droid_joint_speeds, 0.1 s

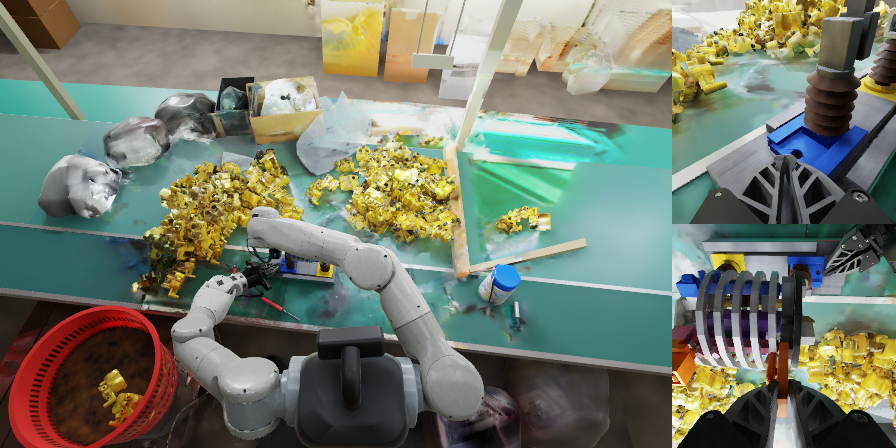R joints 16 -114 -25 -46 -1 -12 75, 520 162 291, 46 -15 -87, 17 98 -7, 8. L joints 41 -44 3 -45 -71 -28 -42, 526 234 35, 55 -74 -40, -80 -59 0, 0. Camera -119 31 1310, 54 -2 -84, -5 -100 -1

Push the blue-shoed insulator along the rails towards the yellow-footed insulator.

[0.00, 0.00, 0.00, 0.00, 0.00, 0.00, 0.00, 1.00, 0.00, 0.00, 0.01, -0.03, 0.01, 0.01, 0.03, 1.00]
